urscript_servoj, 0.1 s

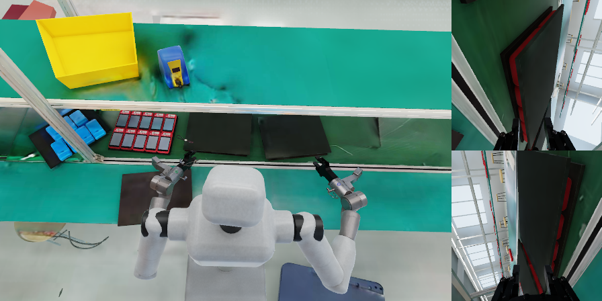R joints -34 32 39 -101 134 46 -18, 385 -421 111, 87 39 -30, -31 -4 -95, 33. L joints 24 16 -4 -122 -116 19 35, 416 181 72, 81 -41 -41, 43 -6 90, 34. Camera -185 22 1263, 47 0 -88, 3 -100 1
servoj([-0.5875, 0.5535, 0.6870, -1.7664, 2.3408, 0.8093, -0.3184]) # right
rq_move(134) # right
servoj([0.4249, 0.2749, -0.0769, -2.1367, -2.0218, 0.3290, 0.6192]) # left
rq_move(133) # left

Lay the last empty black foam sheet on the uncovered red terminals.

rq_move(129) # right
servoj([0.3798, 0.2901, -0.1264, -2.2633, -2.0087, 0.1374, 0.9887]) # left
rq_move(129) # left
